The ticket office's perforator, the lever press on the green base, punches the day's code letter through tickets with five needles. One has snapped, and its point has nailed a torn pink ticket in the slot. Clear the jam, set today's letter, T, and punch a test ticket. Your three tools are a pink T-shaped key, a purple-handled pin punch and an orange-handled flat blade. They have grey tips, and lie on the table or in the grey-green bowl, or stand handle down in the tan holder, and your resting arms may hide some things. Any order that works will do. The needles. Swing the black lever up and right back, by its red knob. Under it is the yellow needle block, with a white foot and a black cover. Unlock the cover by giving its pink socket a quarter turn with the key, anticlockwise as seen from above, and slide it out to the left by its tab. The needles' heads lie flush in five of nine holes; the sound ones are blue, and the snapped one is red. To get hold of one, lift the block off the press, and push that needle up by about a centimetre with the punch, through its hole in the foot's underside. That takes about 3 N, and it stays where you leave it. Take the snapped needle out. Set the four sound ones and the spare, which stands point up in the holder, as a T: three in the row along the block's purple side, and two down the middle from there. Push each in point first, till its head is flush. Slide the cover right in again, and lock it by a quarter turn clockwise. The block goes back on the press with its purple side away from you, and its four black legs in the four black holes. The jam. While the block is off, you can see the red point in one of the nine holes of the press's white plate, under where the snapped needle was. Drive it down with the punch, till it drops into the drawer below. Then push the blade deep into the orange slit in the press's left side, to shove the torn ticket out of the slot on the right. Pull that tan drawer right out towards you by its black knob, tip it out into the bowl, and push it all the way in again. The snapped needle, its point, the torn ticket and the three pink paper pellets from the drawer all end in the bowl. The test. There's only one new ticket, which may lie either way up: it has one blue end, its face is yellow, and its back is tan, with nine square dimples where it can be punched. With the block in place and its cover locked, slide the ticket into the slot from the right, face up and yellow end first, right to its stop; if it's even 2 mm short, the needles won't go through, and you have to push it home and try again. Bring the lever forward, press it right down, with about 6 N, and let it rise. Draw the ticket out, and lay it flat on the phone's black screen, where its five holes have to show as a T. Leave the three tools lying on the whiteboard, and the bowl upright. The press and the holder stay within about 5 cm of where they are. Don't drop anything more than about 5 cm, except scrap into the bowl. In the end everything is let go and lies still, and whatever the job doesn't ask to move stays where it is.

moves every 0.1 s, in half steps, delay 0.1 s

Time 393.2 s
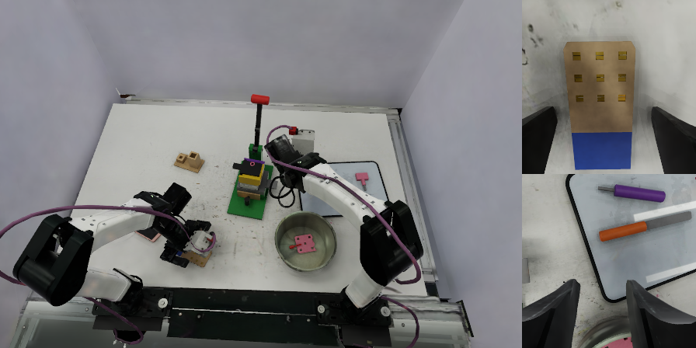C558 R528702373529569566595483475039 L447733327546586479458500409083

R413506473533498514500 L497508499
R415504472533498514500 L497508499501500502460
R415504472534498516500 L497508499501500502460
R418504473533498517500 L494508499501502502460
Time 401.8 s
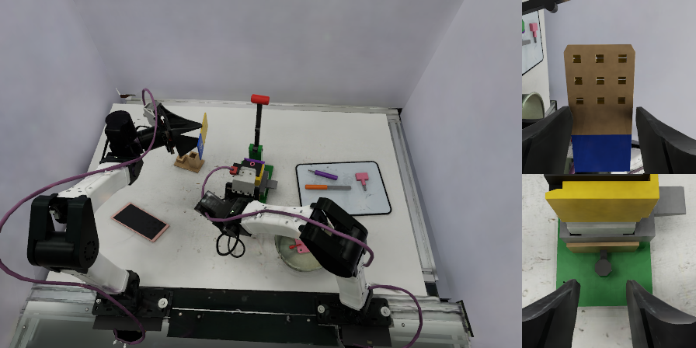C558 R488716363519551584597500477039 L458662387588504548502400506055

L490484499508494497490
L493488500508496497490
L496492501
hold
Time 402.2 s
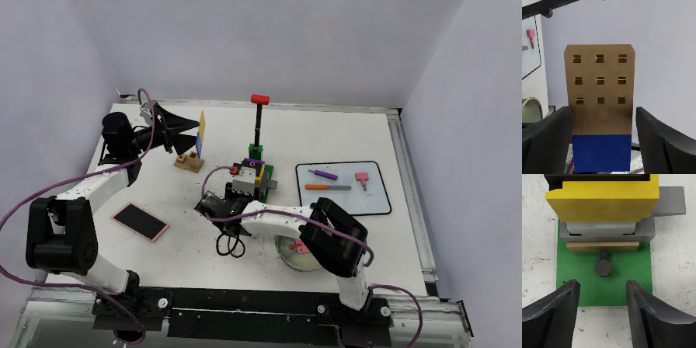C558 R488716363519551584597500477039 L457660387586501550500400502055

hold
hold
L500504500
L500504500
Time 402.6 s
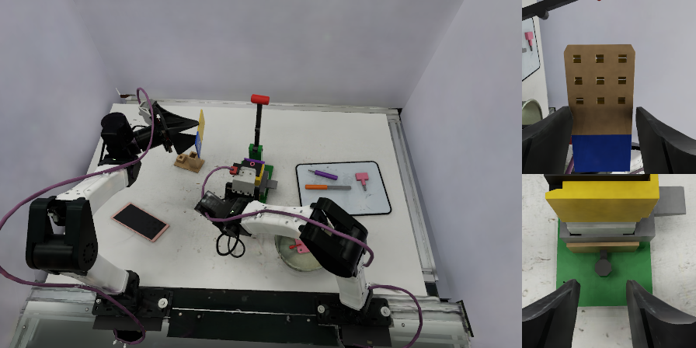C558 R488717363519551584597500477039 L456660387586501551500400501055

L500504500
L500504500
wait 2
L500504500
R502518511 L502504499
R503538522
R504546528497498499500
R507552529
R514546529
R518542524
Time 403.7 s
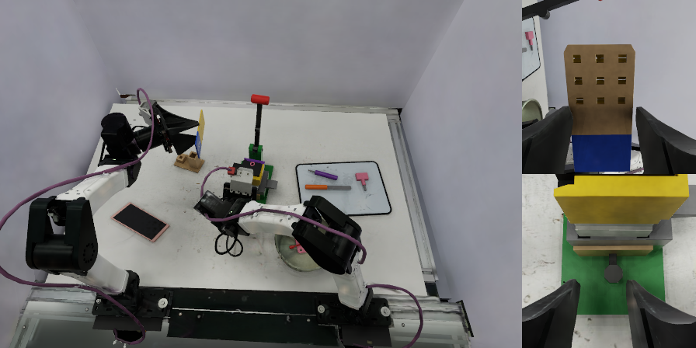C558 R486721366518551584598501478039 L456660387586501551500400502055

R516536513
R516530506
R517524503
R518522502
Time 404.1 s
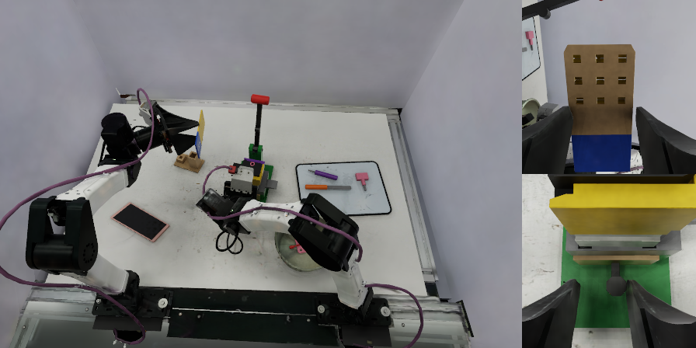C558 R486723368518551584598501479039 L456660387586501551500400502055

R520522501496500498460
R520524501496500498460
R511518502497500502473
R499514503497500507484
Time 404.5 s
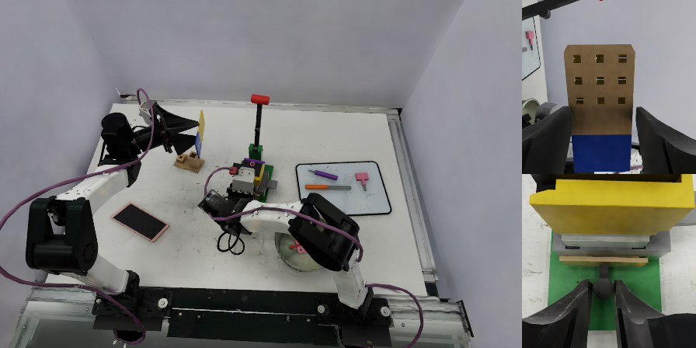C558 R488724368520550584598497479017 L456660387586501551500400502055

R501514502496500505483
R499514503496500505483
R498514489496500505490
R496516479496500505490
R491516461496500505490
R490516444496500505490
R488514427495500503490
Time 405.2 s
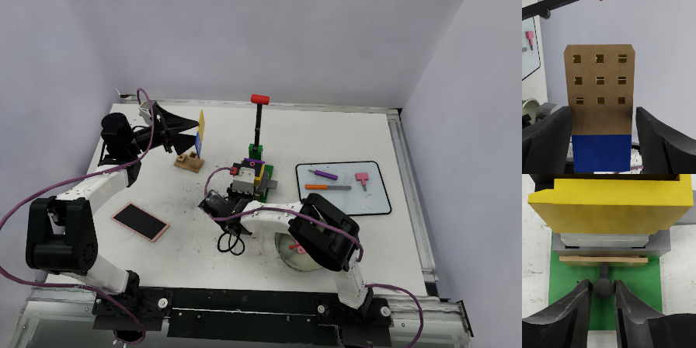C558 R488724367520550585597499477017 L456660387586501551500400502055

R485514412494498502490
R484514403491498501490
R483512398491496501490
R485512404489496502490
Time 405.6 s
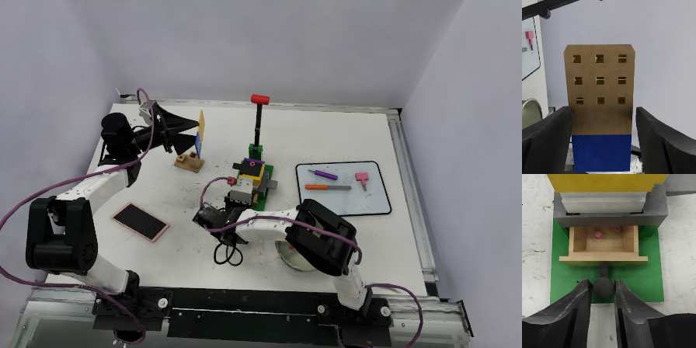C558 R486724358521547586597500476017 L456660387586501551500400502055

R486510413489496502490
R491492432488498503490
R491472443488498503490
R498442456485498503490
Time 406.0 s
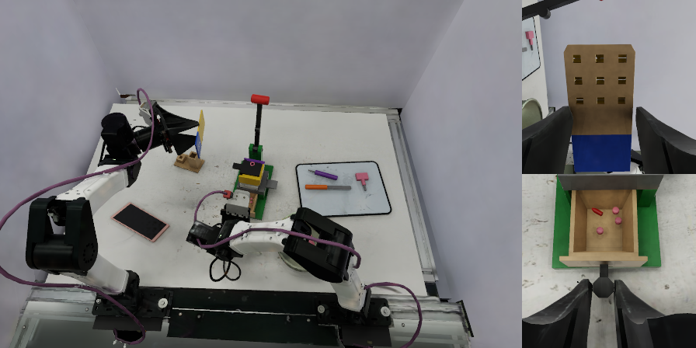C558 R484724350520547586597500478017 L456660387586501551500400502055

R501412466489498502490
R512370471493496500490
R520334475498494501490
R520362480
